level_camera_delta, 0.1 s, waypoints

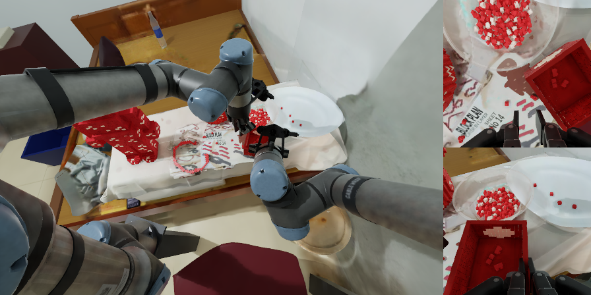R 92 584 308, 15 74 66, 97 2 -24, 7. L -9 555 363, -3 100 -3, 64 0 -77, 24. Camera 654, -12 88 47, 99 14 0

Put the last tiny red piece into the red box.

R500500500499500500493 L481518506501502499499
